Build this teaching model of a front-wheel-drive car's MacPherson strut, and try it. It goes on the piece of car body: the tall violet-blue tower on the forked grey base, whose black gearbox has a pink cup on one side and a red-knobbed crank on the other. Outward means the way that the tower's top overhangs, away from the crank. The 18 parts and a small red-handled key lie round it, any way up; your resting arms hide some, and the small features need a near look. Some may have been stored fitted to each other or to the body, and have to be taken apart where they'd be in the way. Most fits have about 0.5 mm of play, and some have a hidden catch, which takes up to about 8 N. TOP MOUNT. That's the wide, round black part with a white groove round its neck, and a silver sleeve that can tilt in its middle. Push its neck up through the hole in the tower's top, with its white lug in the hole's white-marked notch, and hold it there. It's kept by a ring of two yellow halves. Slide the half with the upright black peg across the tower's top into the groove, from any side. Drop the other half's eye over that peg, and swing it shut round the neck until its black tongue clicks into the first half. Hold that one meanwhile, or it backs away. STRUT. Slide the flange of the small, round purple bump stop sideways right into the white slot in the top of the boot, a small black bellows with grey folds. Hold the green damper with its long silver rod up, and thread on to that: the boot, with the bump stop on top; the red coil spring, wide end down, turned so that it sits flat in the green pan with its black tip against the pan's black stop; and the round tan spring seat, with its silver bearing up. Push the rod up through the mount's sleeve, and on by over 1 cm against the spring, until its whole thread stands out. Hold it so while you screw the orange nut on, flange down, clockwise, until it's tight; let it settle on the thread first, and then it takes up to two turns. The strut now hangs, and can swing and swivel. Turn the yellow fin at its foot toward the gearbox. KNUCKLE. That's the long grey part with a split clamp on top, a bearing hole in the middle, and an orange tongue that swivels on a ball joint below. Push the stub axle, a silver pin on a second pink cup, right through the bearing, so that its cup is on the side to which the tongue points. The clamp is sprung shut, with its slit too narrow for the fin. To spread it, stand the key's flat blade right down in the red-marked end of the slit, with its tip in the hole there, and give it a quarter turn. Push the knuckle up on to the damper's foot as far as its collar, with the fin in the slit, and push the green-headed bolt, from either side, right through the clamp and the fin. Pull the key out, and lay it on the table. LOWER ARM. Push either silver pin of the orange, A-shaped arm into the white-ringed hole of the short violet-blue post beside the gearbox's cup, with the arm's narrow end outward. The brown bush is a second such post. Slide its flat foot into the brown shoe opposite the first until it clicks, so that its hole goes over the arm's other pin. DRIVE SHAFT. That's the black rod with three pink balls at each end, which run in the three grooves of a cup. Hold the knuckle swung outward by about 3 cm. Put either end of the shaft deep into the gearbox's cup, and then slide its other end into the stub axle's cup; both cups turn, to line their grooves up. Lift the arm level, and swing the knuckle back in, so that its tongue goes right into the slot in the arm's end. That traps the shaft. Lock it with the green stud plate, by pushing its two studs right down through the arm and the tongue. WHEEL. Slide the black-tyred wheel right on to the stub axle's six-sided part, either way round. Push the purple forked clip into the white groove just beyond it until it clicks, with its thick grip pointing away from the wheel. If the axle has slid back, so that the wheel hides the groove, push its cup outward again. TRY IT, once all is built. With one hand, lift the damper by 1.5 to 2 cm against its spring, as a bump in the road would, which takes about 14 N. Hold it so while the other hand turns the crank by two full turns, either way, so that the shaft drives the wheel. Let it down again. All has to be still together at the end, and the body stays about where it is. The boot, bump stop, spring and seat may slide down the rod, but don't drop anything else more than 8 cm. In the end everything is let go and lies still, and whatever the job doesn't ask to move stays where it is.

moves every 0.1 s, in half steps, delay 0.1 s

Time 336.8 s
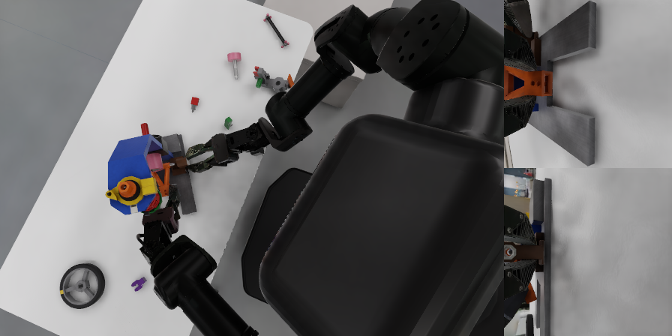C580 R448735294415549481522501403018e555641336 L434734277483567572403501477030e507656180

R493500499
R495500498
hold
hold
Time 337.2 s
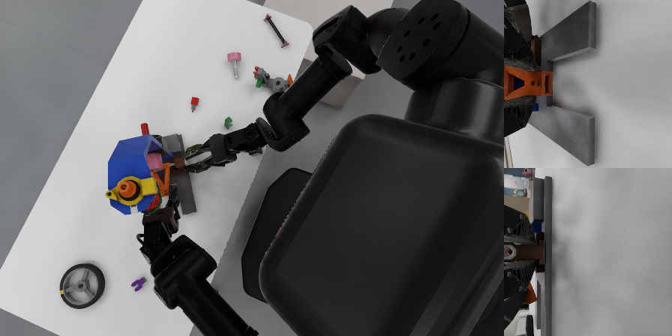C580 R447735294415549481522500403018e554641336 L434734277483567572403501477030e507656180

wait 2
R498502501
R496502500
R495500498
R495500498500498500490
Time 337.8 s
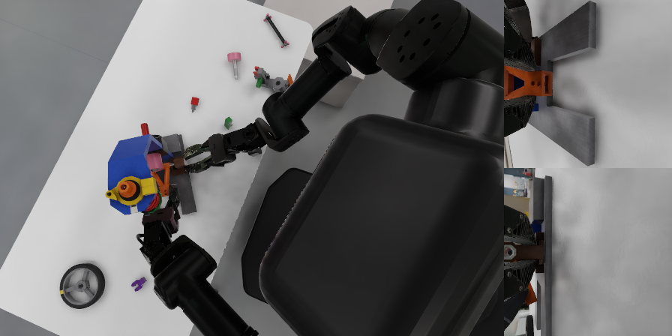C580 R446735294415549481522500403018e554641335 L434734277483567572403501477030e507656180

R496500500
R497500499 L500502500
R497502499
L501502497
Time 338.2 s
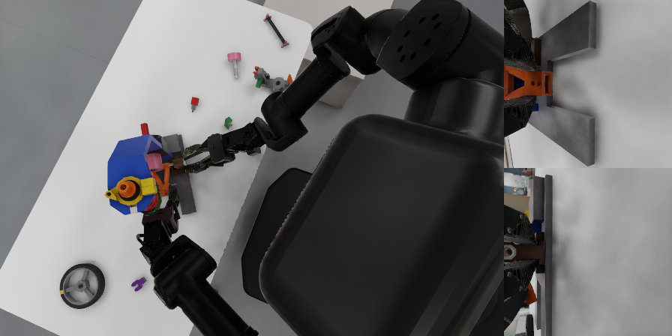C580 R446735294415549480523500403018e553641335 L434734277483567572403500477030e507656180

R497502499 L503500496
L503498496
R497500499 L502498499
L501500502
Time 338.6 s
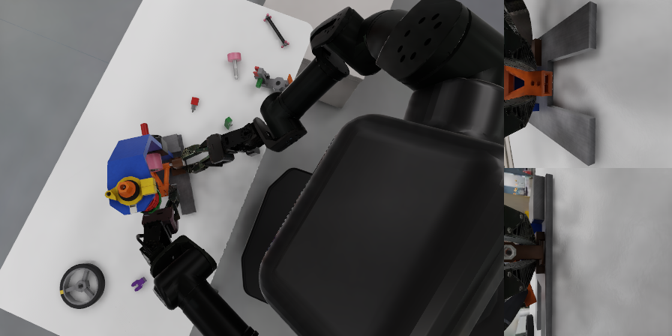C580 R445735294415549480523500403018e553642335 L434734277483567572403500477030e507656180

R497502499 L501502502
L502504503
R498502501 L501502502
R498502501 L503502501
L503500501
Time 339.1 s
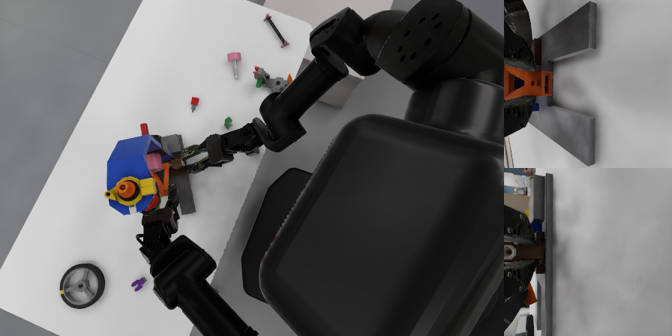C580 R444735294415549480523500403018e553642335 L434734277483567572403500477030e507656180

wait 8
R500500500
hold
R497500499
R495500498
R493500499
R495500498
R495500498
R495500498
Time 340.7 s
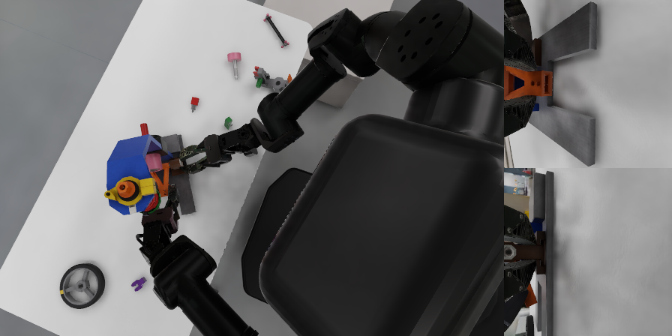C580 R443735293415549480523500403018e552642334 L434734277483567572403500477030e507656180

R495500498
R496500500
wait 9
L500502500503498501490
L500504500507498501490
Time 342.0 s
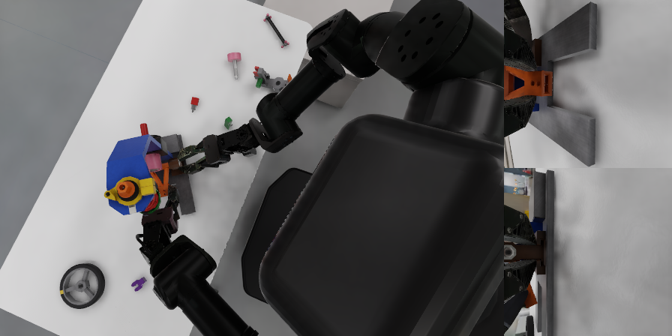C580 R442735293415549480523500403018e551642334 L434734277483567572403500476030e507656180

L501508502513500502490
L499508503515500503490
L501508502514500504490
L501506502511500503490
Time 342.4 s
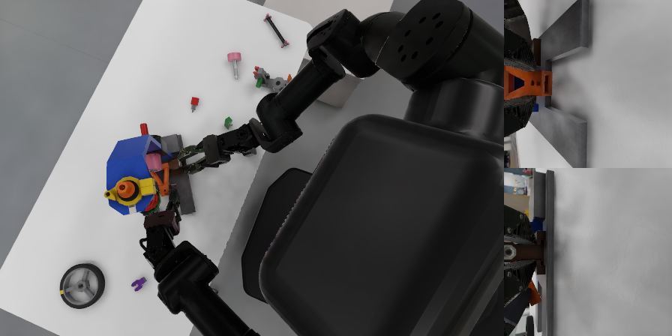C580 R442735293415549480523500403018e551642334 L434735277481560578403500476030e507656179

L500504500505500502514
L500502500502500499509
L500502500500500500508
hold
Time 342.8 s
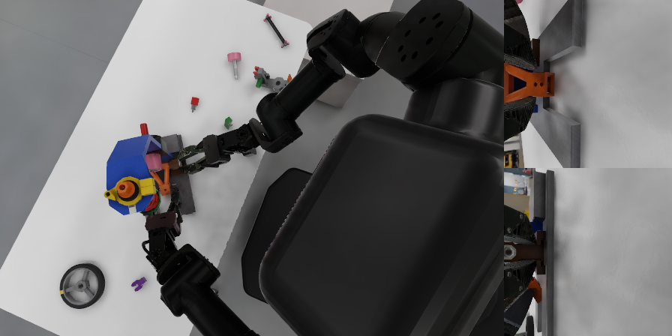C580 R442735293415549480523500403018e551642334 L434735278481557580403500477036e507656179

hold
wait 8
R497500499500500500518
R498500501500500500518
R498500501500500500515
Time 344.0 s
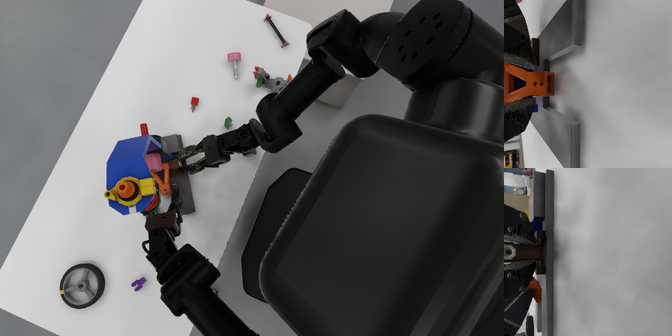C580 R442735293415549480523500403024e551642334 L434736278481557580403500476038e507656180

R499500503501500502506
hold
hold
hold
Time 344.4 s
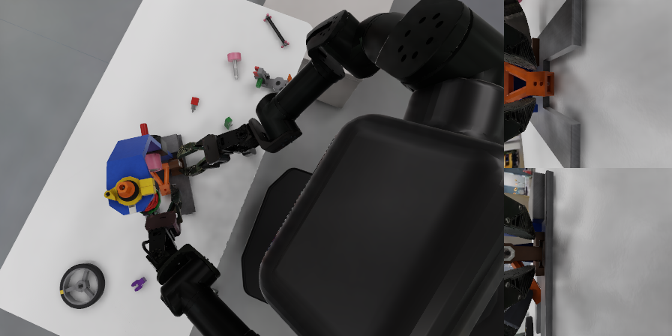C580 R442735293415549480523500403034e551642334 L434736278481557580403500476038e507656179

hold
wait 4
R513492502 L504490486
R526484506 L506482474
R548480512 L516474455501500502500
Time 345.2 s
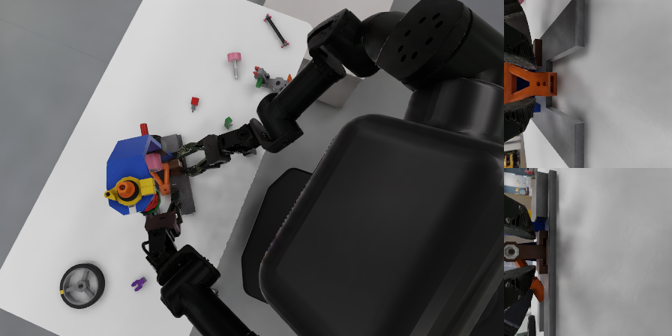C580 R443733293415548480523500403034e552641335 L434734276481557580403500477038e508656178

R562476513 L526468444500500504500
R546486509 L522482458e546498472
R550496500500504496505 L533494473501504511500e549498482
R563496490499508494505 L544492480504504520500
